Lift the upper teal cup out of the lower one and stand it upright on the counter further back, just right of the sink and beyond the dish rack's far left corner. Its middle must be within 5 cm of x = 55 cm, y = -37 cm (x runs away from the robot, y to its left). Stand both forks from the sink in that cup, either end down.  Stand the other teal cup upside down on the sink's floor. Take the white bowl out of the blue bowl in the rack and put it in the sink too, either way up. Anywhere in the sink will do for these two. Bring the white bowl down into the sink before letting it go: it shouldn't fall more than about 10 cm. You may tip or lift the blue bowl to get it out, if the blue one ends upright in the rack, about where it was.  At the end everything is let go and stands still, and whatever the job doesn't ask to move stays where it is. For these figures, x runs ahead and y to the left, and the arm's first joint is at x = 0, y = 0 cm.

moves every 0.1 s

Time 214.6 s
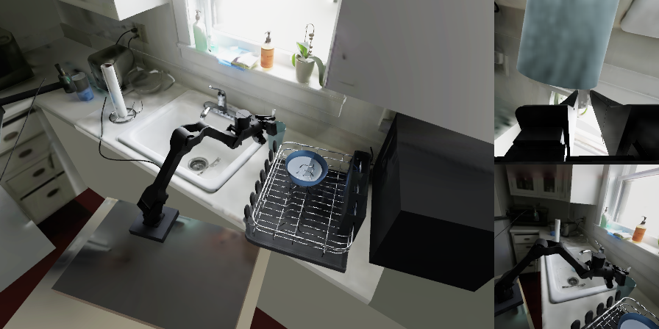C546 R531712534575503566436527572015

R500499500500500500516
R499501501499500500515
R500499500
R496498497
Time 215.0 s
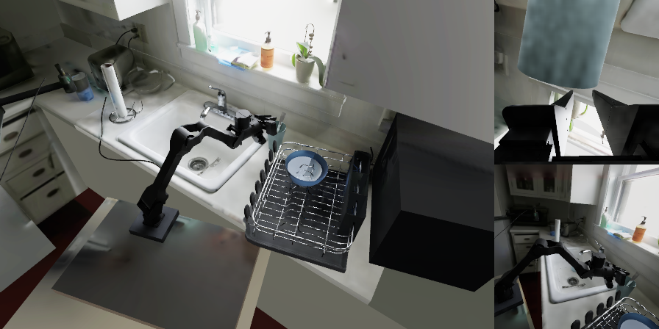C546 R531712534575503566436527572029

R491496493
R493497494
R494496494500500500507
R493496493500500500507
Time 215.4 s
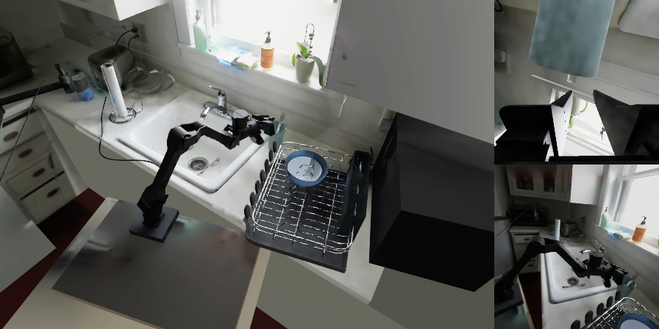C546 R528710531575503566436527572034

R493496494
R492495494500500500515
R491492493500500500515
R494494495500500500506
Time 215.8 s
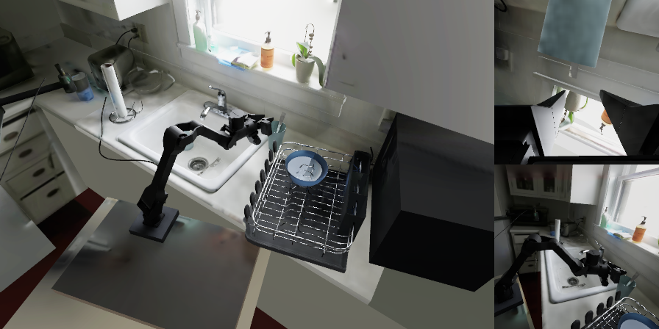C546 R525708529575503566436527572052

R494494494500500500515
R492492493500500500519
R494496495500500500508
R494496495500500500516
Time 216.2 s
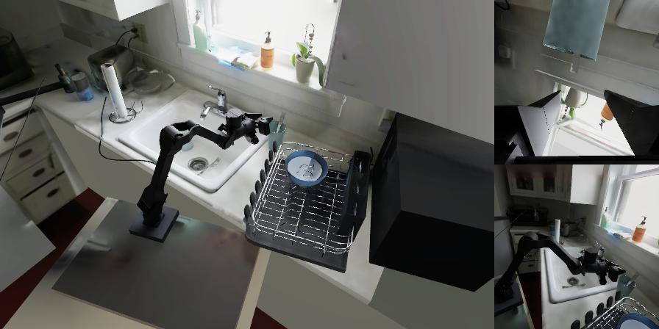C546 R523705527575503566436527572073

R492494494499500500519
R495495494500500501508
R498498498
hold
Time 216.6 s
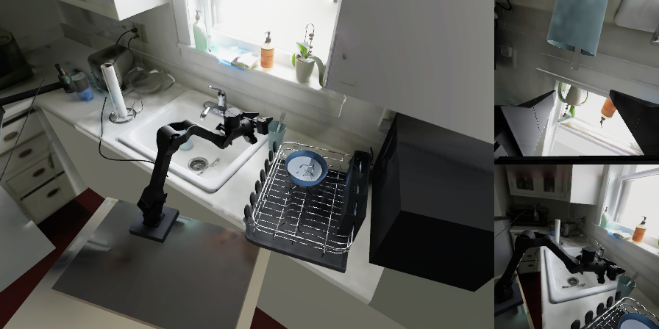C546 R521703525575503566436527572085

hold
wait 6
R497503502498500499500
R491510507494498499500
R483523514488496498500
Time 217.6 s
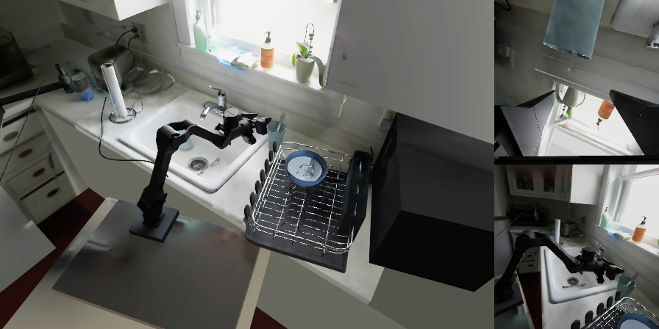C546 R519706527574506567435531569085

R472533521483493497500
R464543525478490495500
R455550527474487494500
R448555525471485492500
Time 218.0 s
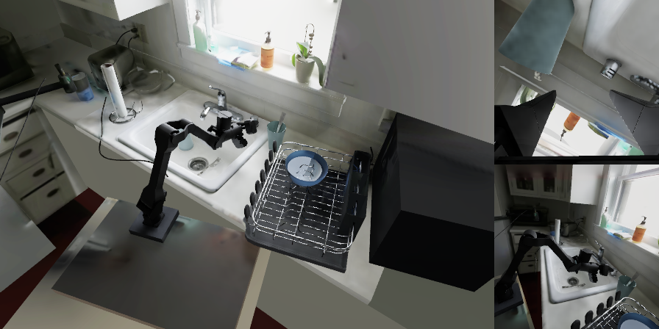C546 R503724536564523573429555544085

R441560522470482491500
R436560518469479489500
R434561512469477488500
R434558505470476487500
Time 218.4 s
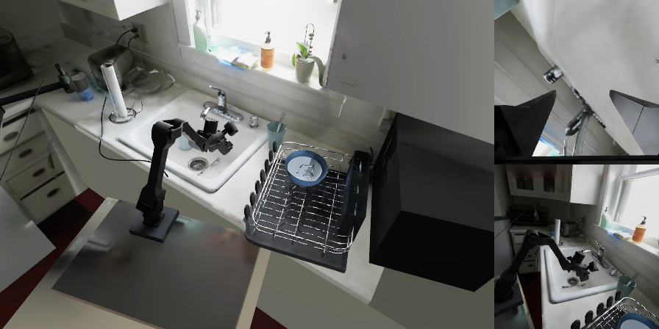C546 R477747542546547575433574494085

R436555499472475487500
R439550494475475488500
R445543491478476489500
R452537488481478490500
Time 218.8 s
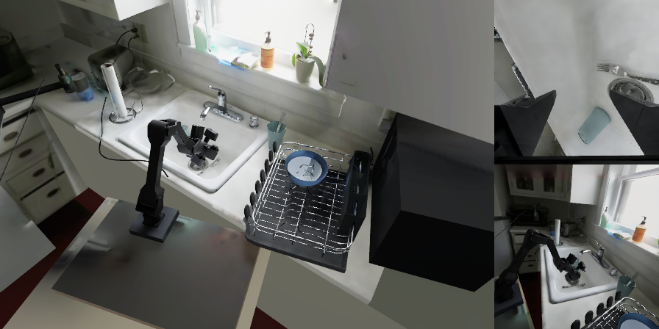C546 R453766538529566570455574449085

R462530487485482492500
R472521489489486494500
R484512493493492496500
R493506497497497498500
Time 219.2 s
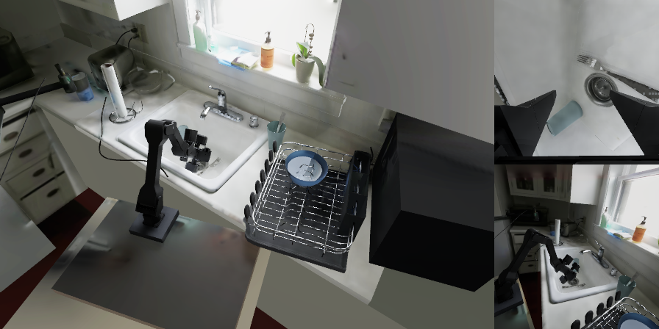C546 R443773534522573565471568433085

hold
hold
hold
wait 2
R500501501499499500500
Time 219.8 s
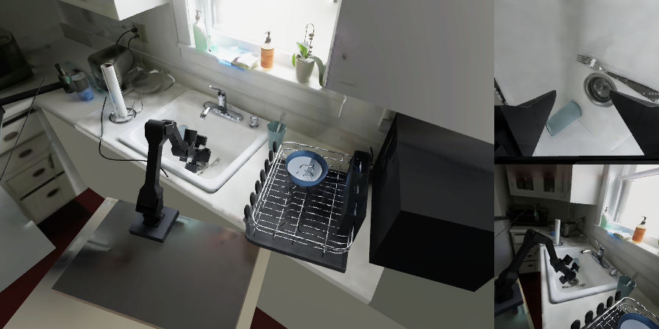C546 R443773534522573564471568433085

R501504500497497498500
R499507500493493496500
R498511499489489494500
R498513500486486493500
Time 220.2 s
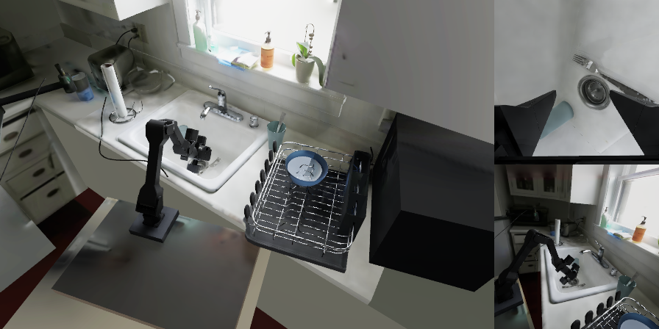C546 R443777534520579558483561423085

R497516498484484492500
R497516497483481492500
R496515495481478492500
R495514493480477493500
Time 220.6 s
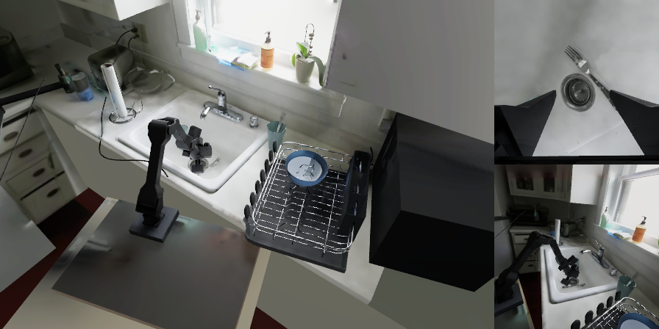C546 R442783532515589542512541409085

R495512492480476494500
R495511490481475496500
R494508489482474497500
R494505489483475499500
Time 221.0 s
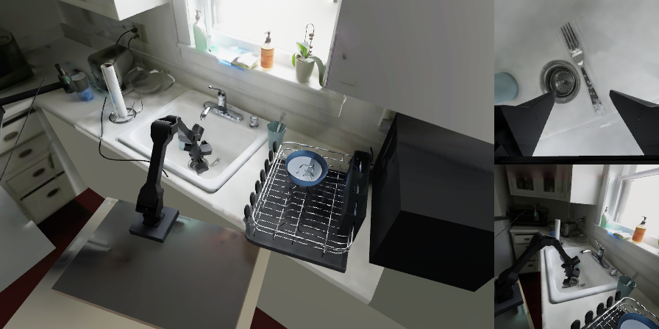C546 R440786528508597522545516412085

R495503489484476500500
R495501489486478500500
R495499490488481501500
R496499491490484502500
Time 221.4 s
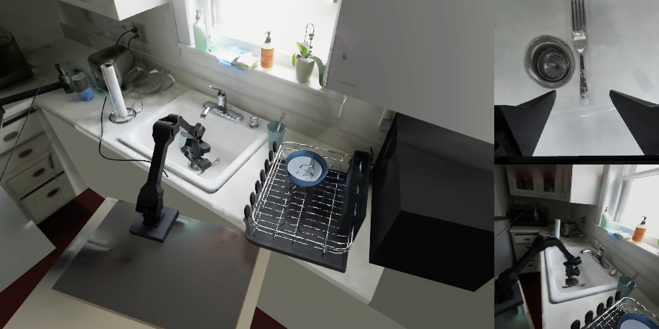C546 R438786523502600505569502427085

R497498494494488502500
R498499496497493501500
R499500499498497500500
hold
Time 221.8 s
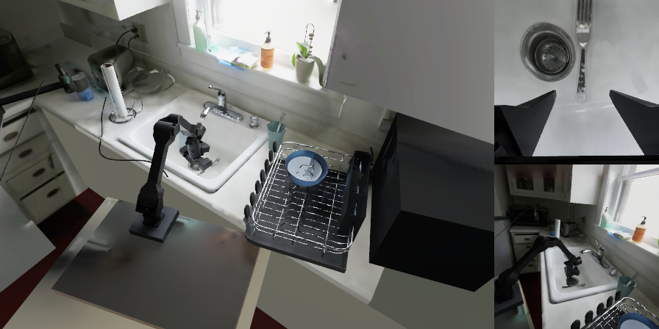C546 R437786522500600500575500434085

hold
hold
hold
R501506500500501500476
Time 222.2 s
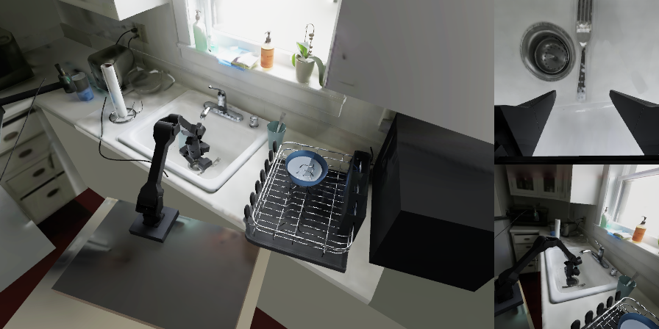C546 R437787522500600500575499434079

R501511500500501500476
R501511500500500500489
R500511500500500500487
R501513500500500500475
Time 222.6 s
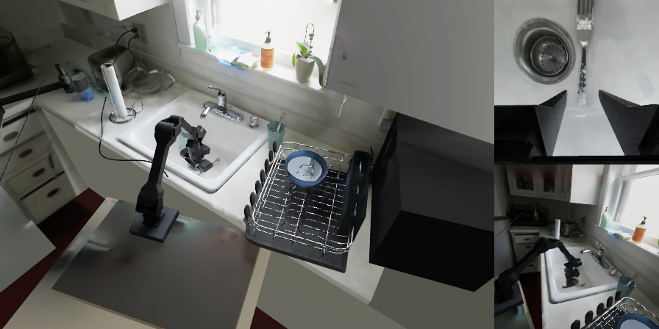C546 R437791522501600500575499433039

R501512499500500500489
R501512499
R500513500500500500488
R500512500500500500491
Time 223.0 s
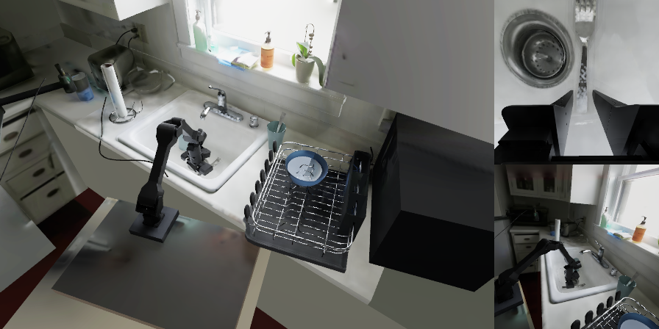C546 R438796522500600500574499433028

R500508500
R500506502
R500505501
R500504500
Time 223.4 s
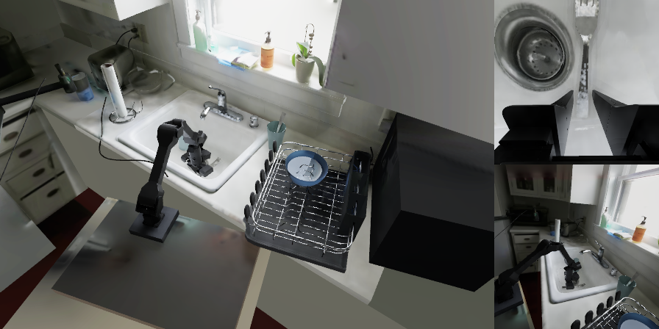C546 R438798522501600500574499433029

R501503501
R500504501
R500503500500500500493
R500502500500500500493
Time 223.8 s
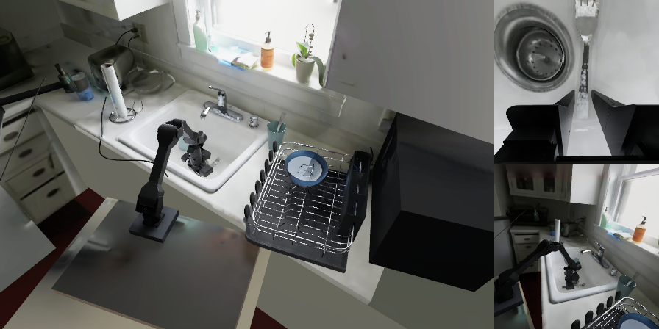C546 R438799522501600500574499433022

R499502500500500500493
R501499501
R500500499500501501492
R500501498500500501495
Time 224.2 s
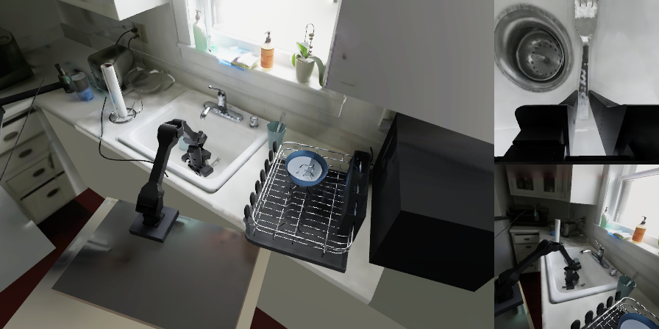C546 R438799522501600500574500433015

R499500499500500500485
R500501499500500500486
R500501499500500500488
R500501499499500500488
R499501500499500500488
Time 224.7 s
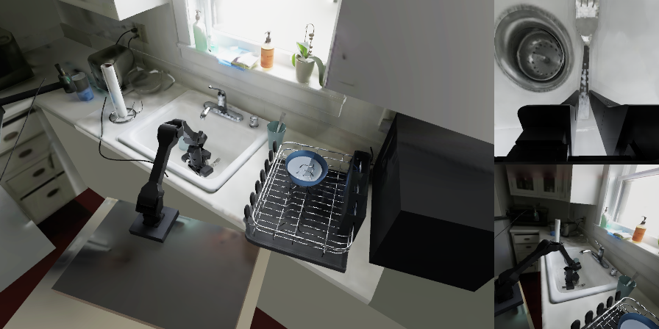C546 R438799522500600500574500433013

R500495499
R500488499
R499487500
R501485502
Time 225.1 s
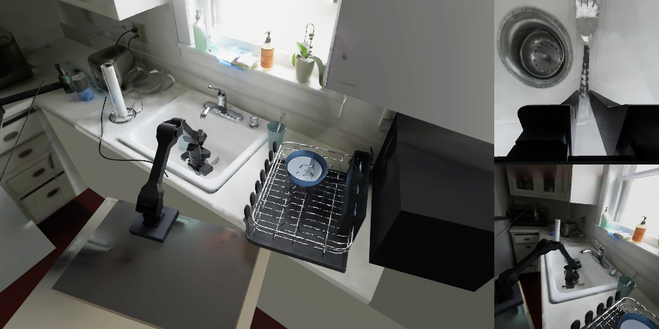C546 R438795521500600499574499433013

R501485501
R500486501
R500486502
R501484502
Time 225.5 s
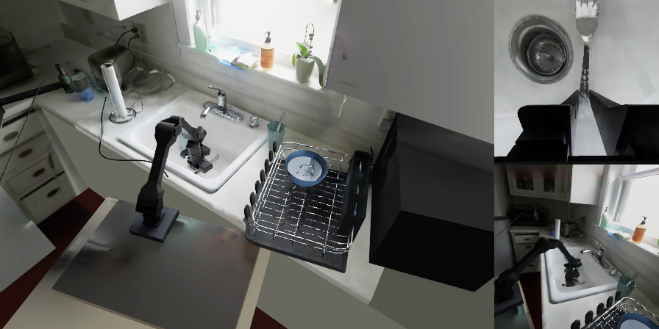C546 R438790521500600499574499433013

R500486501
R500492502
R501496502
R500498501
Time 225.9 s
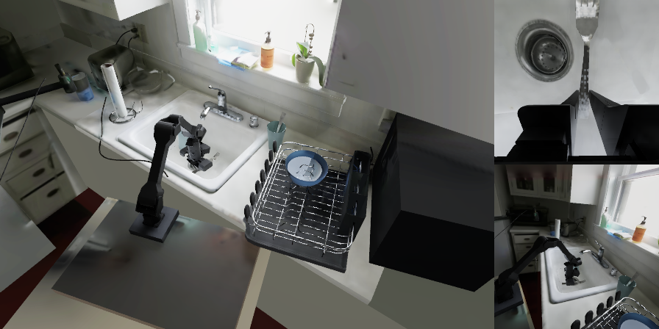C546 R438788521500600499574499433013

R500499501
hold
R500499502
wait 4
R499496504502500500490
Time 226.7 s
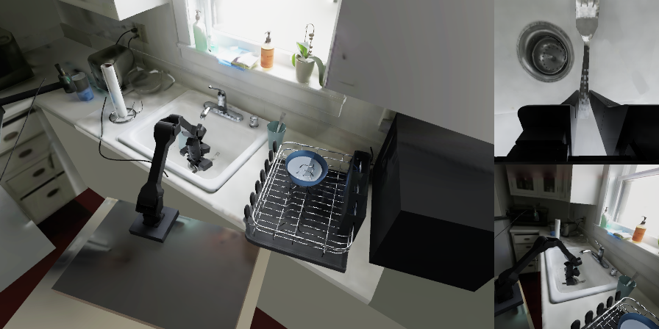C546 R438787522501600500574500433013

R495487514506503500490
R490473528511507501490
R484458541517510502490
R477443549521512503490
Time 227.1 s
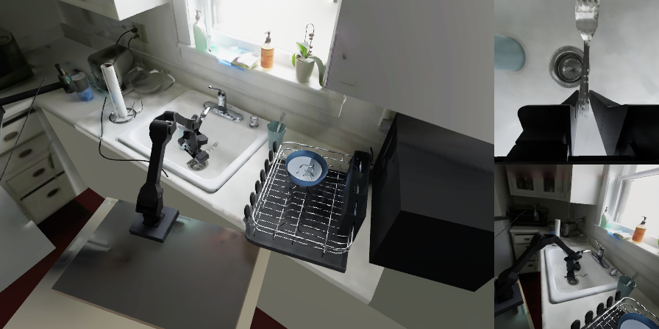C546 R433776534501599517567512426013

R471431551524513506490
R465420550526513509490
R460412546527512513490
R456406538527511515490
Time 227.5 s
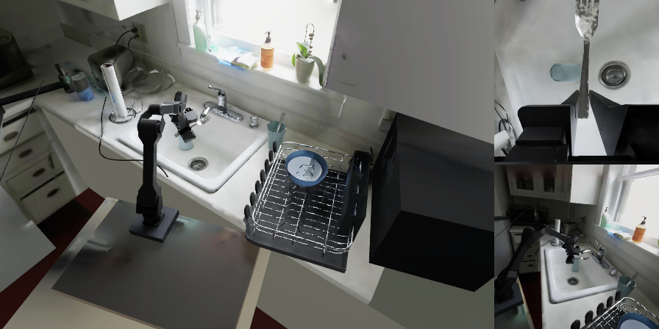C546 R419744554495586551549546426013

R454405528525509517490
R456408519523506518490
R460416510519504518490
R466428503516502516490
